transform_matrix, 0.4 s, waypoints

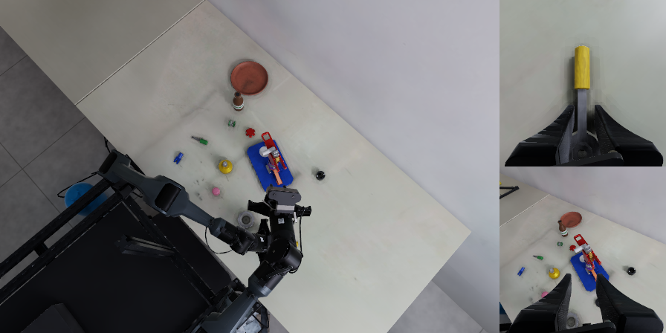R 301 -153 348, 53 60 -60, 67 -73 -14, 30. L 223 -249 17, 36 -33 -87, -69 -73 -1, 25. Camera 105 -255 1337, 18 20 -96, 73 -68 0
right matrix: 0.524 0.666 0.531 0.301 0.324 -0.732 0.599 -0.153 0.788 -0.142 -0.599 0.348; gripper: 0.030
left matrix: 0.630 -0.686 0.364 0.223 -0.602 -0.727 -0.330 -0.249 0.491 -0.011 -0.871 0.017; gripper: 0.025

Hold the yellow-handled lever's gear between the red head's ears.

right matrix: 0.523 0.665 0.532 0.301 0.323 -0.733 0.599 -0.153 0.789 -0.141 -0.598 0.348
left matrix: 0.626 -0.687 0.369 0.227 -0.598 -0.727 -0.338 -0.251 0.500 -0.008 -0.866 0.018; gripper: 0.024
